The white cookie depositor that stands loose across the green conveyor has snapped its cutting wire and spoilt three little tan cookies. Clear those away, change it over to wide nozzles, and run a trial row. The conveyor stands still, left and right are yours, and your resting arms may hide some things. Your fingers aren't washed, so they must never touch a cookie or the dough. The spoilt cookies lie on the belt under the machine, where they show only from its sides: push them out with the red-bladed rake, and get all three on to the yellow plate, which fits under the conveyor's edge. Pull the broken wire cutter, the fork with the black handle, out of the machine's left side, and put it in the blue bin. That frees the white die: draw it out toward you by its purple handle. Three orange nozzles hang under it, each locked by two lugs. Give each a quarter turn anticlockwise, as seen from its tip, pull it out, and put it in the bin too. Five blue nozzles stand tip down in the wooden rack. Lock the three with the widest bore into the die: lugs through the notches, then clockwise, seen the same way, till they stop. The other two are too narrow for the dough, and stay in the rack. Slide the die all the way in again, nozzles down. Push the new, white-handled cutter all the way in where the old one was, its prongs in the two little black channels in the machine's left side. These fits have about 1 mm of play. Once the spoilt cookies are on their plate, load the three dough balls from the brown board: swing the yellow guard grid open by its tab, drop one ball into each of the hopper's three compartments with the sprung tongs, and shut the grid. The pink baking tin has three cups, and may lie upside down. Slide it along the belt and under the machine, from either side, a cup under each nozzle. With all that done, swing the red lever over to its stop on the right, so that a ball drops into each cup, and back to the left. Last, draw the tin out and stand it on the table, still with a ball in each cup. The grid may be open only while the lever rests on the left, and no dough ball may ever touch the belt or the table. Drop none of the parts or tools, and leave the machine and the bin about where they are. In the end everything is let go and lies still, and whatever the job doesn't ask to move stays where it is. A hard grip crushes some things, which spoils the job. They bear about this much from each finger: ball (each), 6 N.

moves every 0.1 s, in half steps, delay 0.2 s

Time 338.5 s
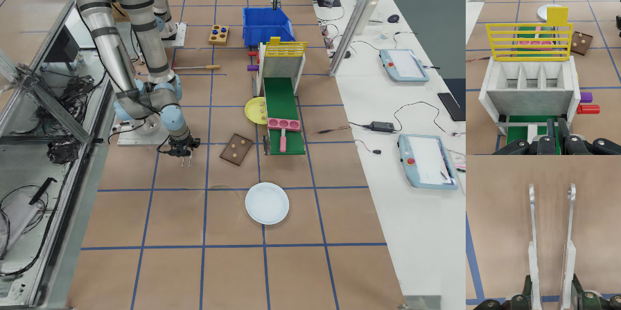C560 R448740397500598518400500503038 L550659537498571430400500502007

R532488503508490500500
R566474507516478500500
R608458518526466500500
R649446533536456501500
R683436557544448505500
R705432584550442509500
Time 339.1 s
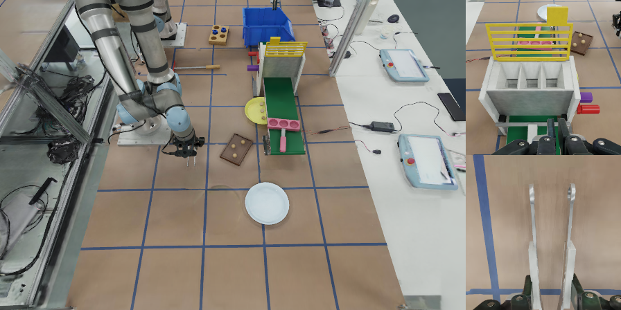C560 R455737398499597524400500495038 L550659537498571430400500502007

R716432612550440513500
R708436634548442517500
R689444647544446519500
R656456641536454517500
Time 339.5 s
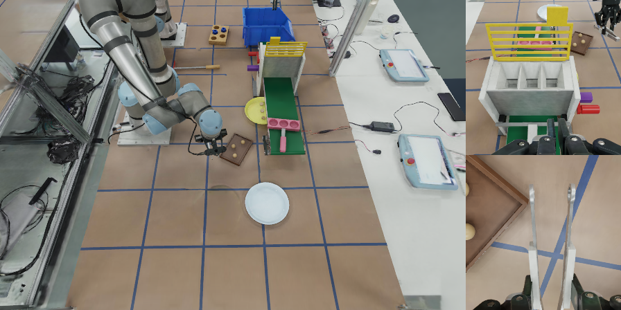C560 R475730404491592539403501475038 L550659537498571430400500502007

R616468616528466516500
R573480581518478510500
R543490549510486506500
R520496528506494504500
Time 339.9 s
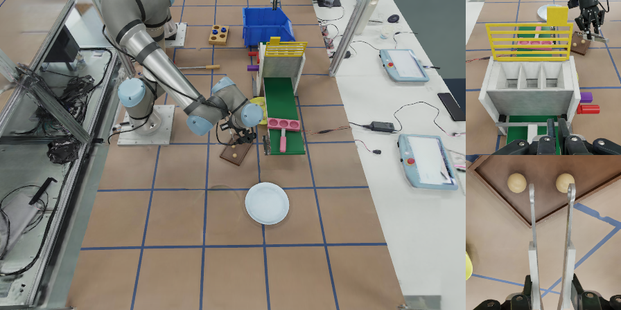C560 R498723421473582551411500454038 L550659537498571430400500502007

R510498514
R504500508
R502500504
hold
